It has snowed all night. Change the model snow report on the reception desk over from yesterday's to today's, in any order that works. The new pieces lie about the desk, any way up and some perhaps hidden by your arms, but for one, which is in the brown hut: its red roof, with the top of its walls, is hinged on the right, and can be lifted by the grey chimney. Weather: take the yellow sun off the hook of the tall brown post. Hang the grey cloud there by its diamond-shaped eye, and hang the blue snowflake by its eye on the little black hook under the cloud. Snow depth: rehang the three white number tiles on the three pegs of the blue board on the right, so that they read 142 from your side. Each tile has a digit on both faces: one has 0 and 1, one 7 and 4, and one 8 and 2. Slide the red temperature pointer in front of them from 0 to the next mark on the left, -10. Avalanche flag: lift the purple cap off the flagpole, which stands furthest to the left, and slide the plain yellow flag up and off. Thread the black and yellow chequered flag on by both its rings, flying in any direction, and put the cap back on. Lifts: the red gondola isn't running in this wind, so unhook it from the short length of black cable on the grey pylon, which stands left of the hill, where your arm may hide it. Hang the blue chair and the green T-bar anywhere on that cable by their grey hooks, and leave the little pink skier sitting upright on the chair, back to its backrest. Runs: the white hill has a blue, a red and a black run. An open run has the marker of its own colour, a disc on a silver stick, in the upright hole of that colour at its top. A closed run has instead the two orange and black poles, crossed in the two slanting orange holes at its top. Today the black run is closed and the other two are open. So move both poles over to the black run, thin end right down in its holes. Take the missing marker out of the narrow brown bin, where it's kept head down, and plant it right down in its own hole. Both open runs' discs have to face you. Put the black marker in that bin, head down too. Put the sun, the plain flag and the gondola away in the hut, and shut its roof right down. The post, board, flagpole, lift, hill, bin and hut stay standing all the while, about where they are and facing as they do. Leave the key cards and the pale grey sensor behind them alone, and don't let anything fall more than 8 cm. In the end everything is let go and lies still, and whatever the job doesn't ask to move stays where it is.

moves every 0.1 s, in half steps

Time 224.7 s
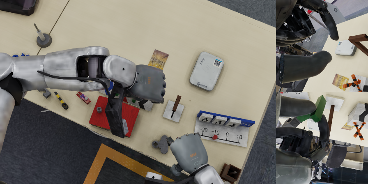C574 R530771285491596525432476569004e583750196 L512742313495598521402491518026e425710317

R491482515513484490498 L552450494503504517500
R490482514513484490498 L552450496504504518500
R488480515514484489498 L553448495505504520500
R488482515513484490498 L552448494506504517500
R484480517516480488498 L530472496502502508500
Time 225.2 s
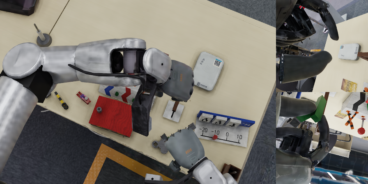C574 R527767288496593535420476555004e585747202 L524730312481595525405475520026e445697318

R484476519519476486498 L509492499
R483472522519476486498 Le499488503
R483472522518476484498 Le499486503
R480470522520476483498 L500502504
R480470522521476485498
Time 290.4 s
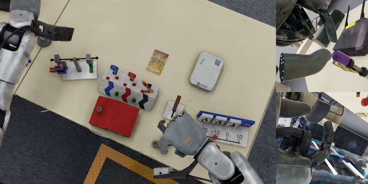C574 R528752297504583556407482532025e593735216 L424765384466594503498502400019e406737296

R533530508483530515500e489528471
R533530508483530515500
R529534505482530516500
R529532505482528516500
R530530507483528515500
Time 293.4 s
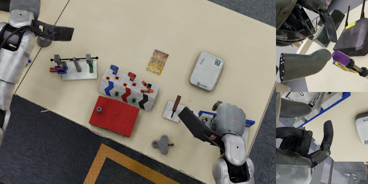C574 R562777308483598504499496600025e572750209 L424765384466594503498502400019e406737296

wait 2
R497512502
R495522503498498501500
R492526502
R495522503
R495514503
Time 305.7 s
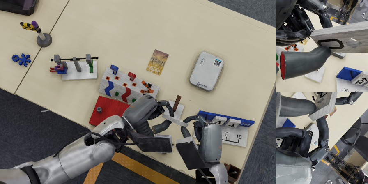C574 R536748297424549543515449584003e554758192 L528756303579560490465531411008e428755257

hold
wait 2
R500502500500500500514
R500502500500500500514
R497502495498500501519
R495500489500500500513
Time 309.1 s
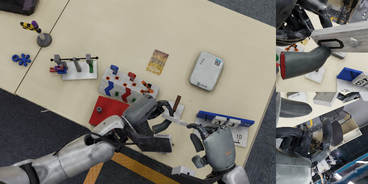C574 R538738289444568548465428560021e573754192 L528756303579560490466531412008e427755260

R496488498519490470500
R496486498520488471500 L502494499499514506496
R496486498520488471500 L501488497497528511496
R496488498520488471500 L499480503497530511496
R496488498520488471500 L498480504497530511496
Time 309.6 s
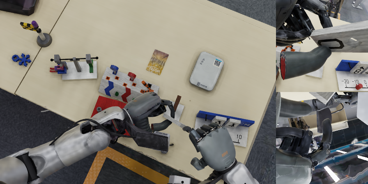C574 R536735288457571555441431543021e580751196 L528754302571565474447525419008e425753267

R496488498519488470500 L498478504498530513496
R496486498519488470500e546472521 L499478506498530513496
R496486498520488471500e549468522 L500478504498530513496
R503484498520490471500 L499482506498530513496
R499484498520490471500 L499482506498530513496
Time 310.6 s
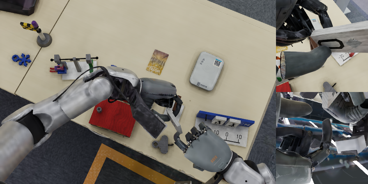C574 R533730286480566572407464507021e597737206 L527746301527575439408502461008e432740294

R493484497520486471500 L503482501498532513496
R493484497520488471500e536450527 L503482498496532512496
R493482497520488471500e538442528 L503482498496530512496
R504474502523490469500 L503482501497530514496
R499480498522488470500 L502480499497532514496
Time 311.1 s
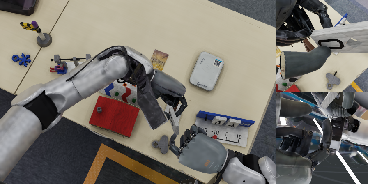C574 R531727285488557581401490493021e602728212 L527742301499573432401489489008e441728304

R494484494520486471500e522450524 L503480501498532513496e541424540
R496488498513492483500e518460517 L504488500500518507496e524448527
R506484506509500495500 L502496503
hold
hold
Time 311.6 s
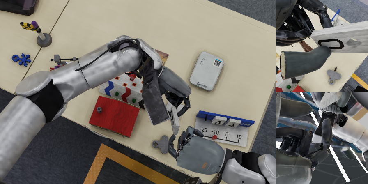C574 R531725284490552585401500488021e605722215 L528740301489573433401485500008e445720308

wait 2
R498506508501498497500
R499512517
R498514523
R495512522e499482522
R495508515e503478517
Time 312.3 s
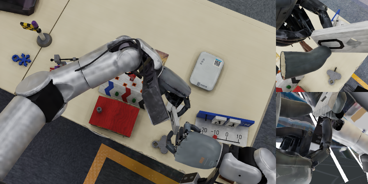C574 R530728288489553584401501487021e604721217 L528740301489573433401485500008e445720308

R502498515
R501504513
R497506511
R497506511
R497504507
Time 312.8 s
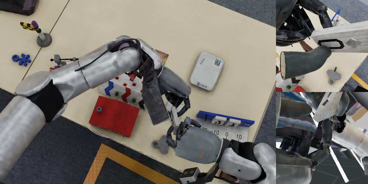C574 R530729291490552585401501487021e603720219 L528740301489573433401485500008e445720308

R495500503501500497491
R491498501501500497491
R491498501
R494498501500498500495
R494498501
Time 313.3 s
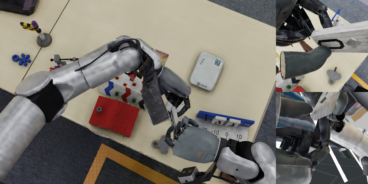C574 R529729291490552585401502487013e602720220 L528740301489573433401485500008e445720308

R497498502500500500488
R498500501500500500490
hold
hold
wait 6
L500500500500500500514
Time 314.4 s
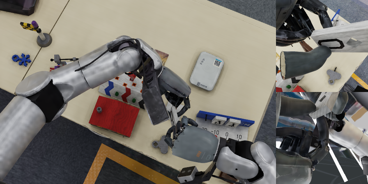C574 R529728291490552585401502487003e602720221 L528740301489573432401485500008e445719308

L500500500498500501510
L497498502498500501514
L497496502500500500511e490484514
L498494515500500500507e494470520
L498496527
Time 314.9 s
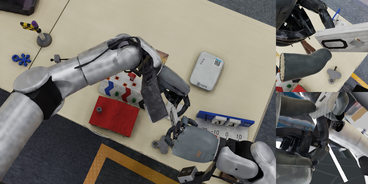C574 R529729291490552585401502487003e602720221 L527740302488572432401485501018e445717310

L502494529
L501496516
L502496511
L500496512
L501496513e504474510
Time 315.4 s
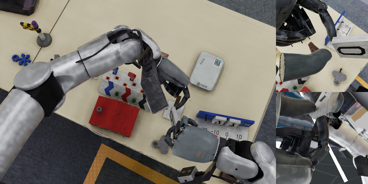C574 R529729291490552585401502487003e602720221 L527739307489572431401485500019e446713312

L503496512e504474510
L501498516
L499496514
L502498508
hold
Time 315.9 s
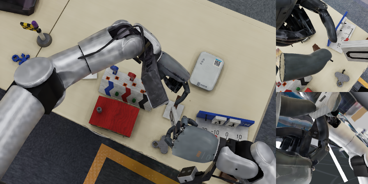C574 R529729291490552585401502487003e602720220 L527738310488572432401484500019e447709313

hold
hold
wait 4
R508486502491512505500
R515472502483524511500
R522466501481528512500
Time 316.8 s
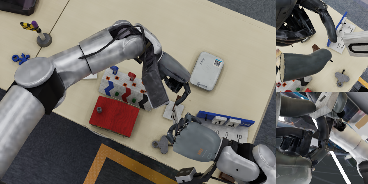C574 R530725292496558581400496498003e604720219 L527738310488572432401484500019e447709313

R522466501481528512500
R523466502481528512500
R522466501481526512500
R520466502483526511500
R520466502483528511500
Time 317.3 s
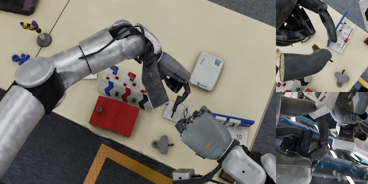C574 R536716293508572569404487525003e606717217 L527738310488572432401484500019e447709313

R520466502482528513500
R520466502482526513500
R518474503483526511500
R517480501483526511500
R514494501481526512500
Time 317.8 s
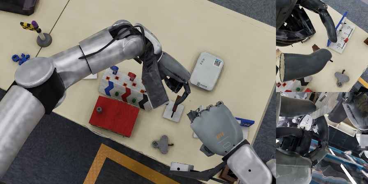C574 R541709294515584552416484551003e606717217 L527738310488572432401484500019e447709313

R515508502481526512500
R515530502480526513500
R514546501480526513500e477544493
R513564499481526512500e474554485
R509576499482524513500
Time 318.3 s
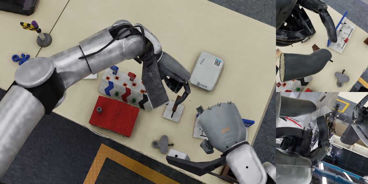C574 R546718295517592534433485572003e602724216 L527738310488572432401484500019e447709313

R506558499486516508500
R509558499486514508500
R513566502485518509500
R512570500485518509500
R509570499486518508500
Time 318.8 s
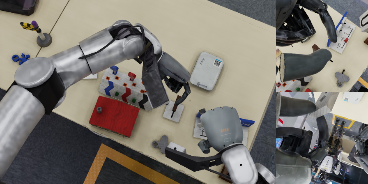C574 R549733295514597521446490583003e598733212 L527738310488572432401484500019e447709313

R510574501485520509500e465546477
R509570499485518509500e461546479
R503572498485516509500
R509574499485520509500
R509568499486518508500
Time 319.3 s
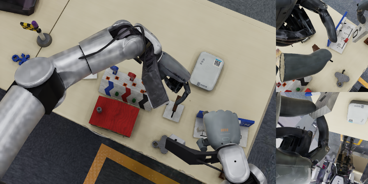C574 R552750296509599507461497592003e590741207 L527738310488572432401484500019e447709313

R510570501486518508500e456536482
R512572504485520509500e449538482
R502578499484516512500
R505572504487514510500
R512570512488516507500
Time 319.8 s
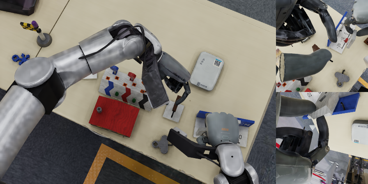C574 R556768297502600495476505597003e582748205 L527738310488572432401484500019e447709313

R513564513490514506500e460518504
R507540507493508504500e463516501
R496534509496502505500
R503530517497502502500
R509526518
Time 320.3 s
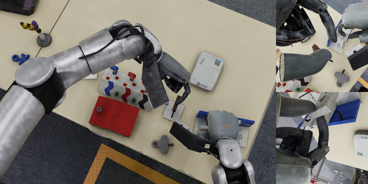C574 R558778301499600490482509598003e576749207 L527738310488572432401484500019e447709313

R505518516
R504516514
R504514510
R502510508500502500500
R504510507
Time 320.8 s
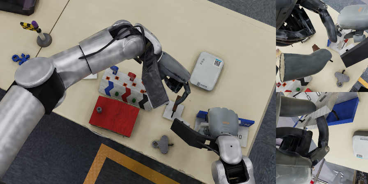C574 R559781304498600490482509598003e576749209 L527738310488572432401484500019e447709313

R501508506
R501508506
R501508506
R503506505
R501504502
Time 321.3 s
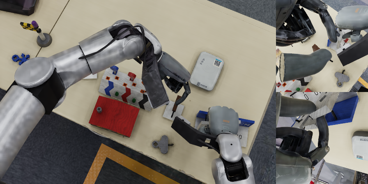C574 R560783305498600490483509598003e575748211 L527738310488572432401484500019e447709313

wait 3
R497500499
R497496499499502498500
R499498506490502499500
R499500510485500502500
R502496515483500503500
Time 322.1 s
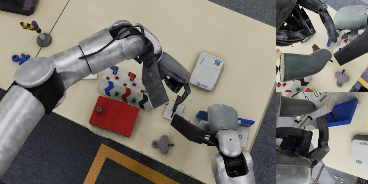C574 R560784306498598482483517597003e574747214 L527738310488572432401484500019e447709313

R502496515483500503500
R503496517488500503500
R502498518491500501500
R502498511
R501498509503500501500
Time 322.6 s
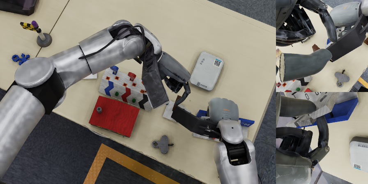C574 R560783309497597474483525595003e574744220 L527738310488572432401484500019e447709313

R501502509507500500500
R502504508508500498500
R500504504512500497500
R501502502515500498500
R502504499517500497500
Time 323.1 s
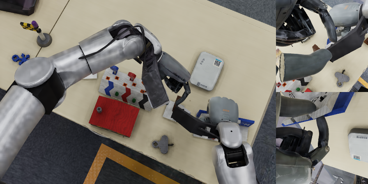C574 R560783311498599486483513598003e573745218 L527738310488572432401484500019e447709313

R502504499518500496500
R501510494517500497500
R501516494516500495500
R502516492507500496500
R504516491
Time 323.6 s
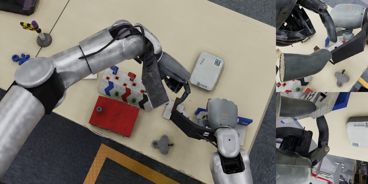C574 R560782312499600501483499599003e573747215 L527738310488572432401484500019e447709313

R505516490495502496500
R507516489495502496500
R507516489495502496500
R506516491495502496500
R506516491495502496500
R508516490495502496500
R508516490495502496500
R506516491495502496500
R506516491495502496500
R508516490495502496500
R508516490495502496500
R506512491487502498500
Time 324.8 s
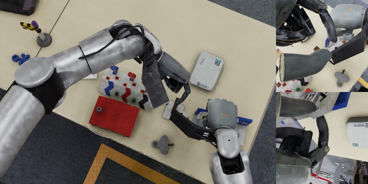C574 R559782312499600500483500599003e573747215 L527738310488572432401484500019e447709313

R508510490477502500500
R507508493474500500500
R504504495479500501500
R504502495479502504500
R503502493479502504500
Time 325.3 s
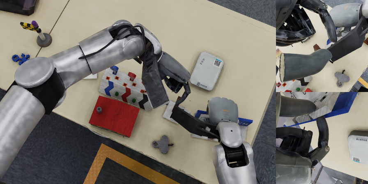C574 R560783310497598480483519597003e573745218 L527738310488572432401484500019e447709313

R500498488487500501500
R501496486
R501498486
R502500487504502500500
R500500488511500498500
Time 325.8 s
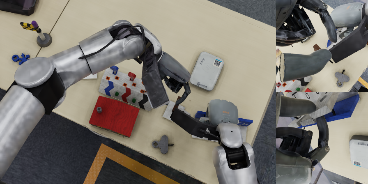C574 R560782308497598479483520596003e574746217 L527738310488572432401484500019e447709313

R500502488512500497500
R501504486512500497500
R501502486514500496500
R502504487511500498500
R502504492
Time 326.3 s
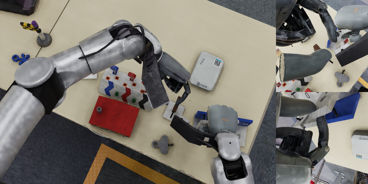C574 R559782305499599490483510598003e575748211 L527738310488572432401484500019e447709313

R502502496
hold
hold
R496500498499498498500
R492500498499496498500
R492500498
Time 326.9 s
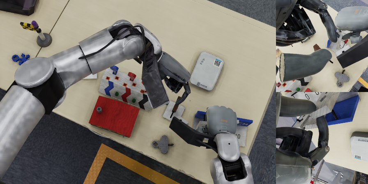C574 R559783305500599489482510598003e575748211 L527738310488572432401484500019e447709313

R496498500
hold
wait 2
R499500506493498500500
R501500509484496501500
R501496513483498503500
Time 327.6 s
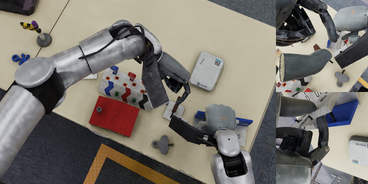C574 R558783305500598482480518596003e575747214 L527738310488572432401484500019e447709313

R503496517483500503500
R502498518488500503500
R502498518492500502500
R500498512
R502500511502500499500
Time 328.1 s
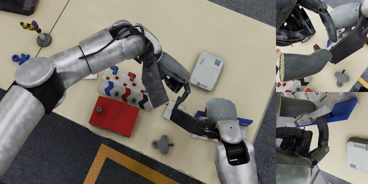C574 R559783309498597474480525595003e574744220 L527738310488572432401484500019e447709313

R501502509506500499500
R501502509509500499500
R501502506513500499500
R501504502515500498500
R501506497517500497500
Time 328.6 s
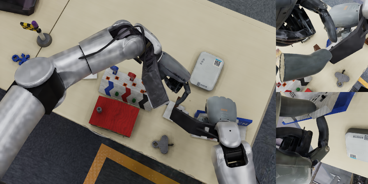C574 R559782311499599486480514597003e574745218 L527738310488572432401484500019e447709313

R501506497517500497500
R502512496517500497500
R504516495516500495500
R503512493508500498500
R501508494
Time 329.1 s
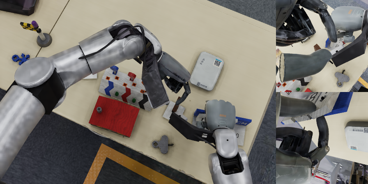C574 R559783311502600499480502598003e574747215 L527738310488572432401484500019e447709313

R502504496
R502504496
R502506496
R503506498
R503504498
R503504498
R503504498
R503504498
R503504498
R503504498
R503504498
R501500497491502501500
R501496497483502503500
R500496500480500503500
R498494501480500503500
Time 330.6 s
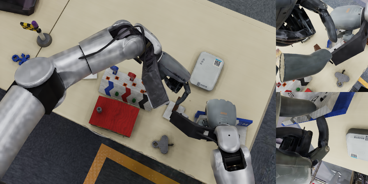C574 R559784310501599486480514597003e574746217 L527738310488572432401484500020e447709313

R497494499482500504500
R496492500482500504500
R494490494489500502500
R495490491
R495492491
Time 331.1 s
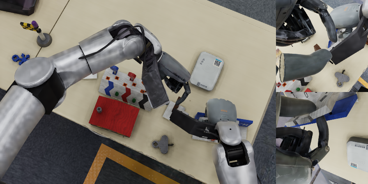C574 R559783308499597475480524595003e574744219 L527738310488572432401484500020e447709313

R495494491507500500500
R495492491514500501500
R495496491513500499500
R496498490513500499500
R495496491518498498500
